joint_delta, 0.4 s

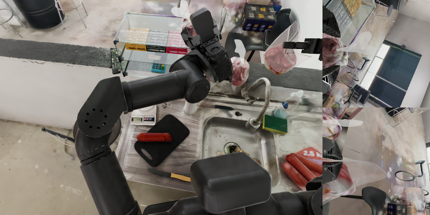R joints -99 -70 59 -69 -97 71 -7, 614 -492 385, 78 14 -61, 2 -98 -19, 3. L joints -124 15 -98 -99 133 -25 80, 611 -58 540, 98 1 -21, 9 -91 39, 54. Camera 36 147 977, 50 -7 -86, -15 -99 0

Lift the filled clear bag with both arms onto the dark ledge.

R596470534484524383556497 L483498481495518488490499
